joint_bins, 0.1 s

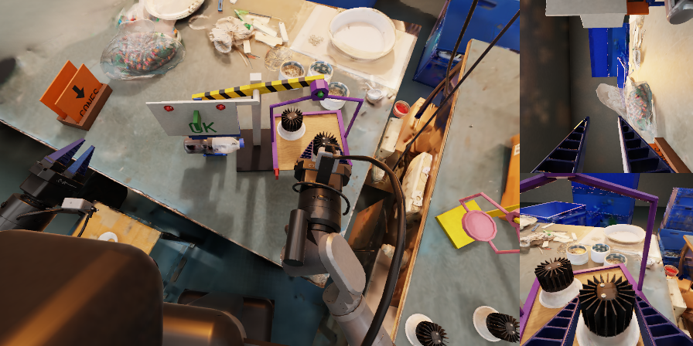R joints 3 -45 10 -143 14 57 -39, 448 -294 195, 98 -8 -20, -7 -100 7, 58. L joints 34 37 15 -134 -51 -16 86, 367 273 219, 91 -42 -1, -1 0 -100, 36. Camera 146 -165 762, 35 4 -94, 11 -99 0

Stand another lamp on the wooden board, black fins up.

120 128 129 137 125 125 127 108 128 128 128 128 128 128 128 89
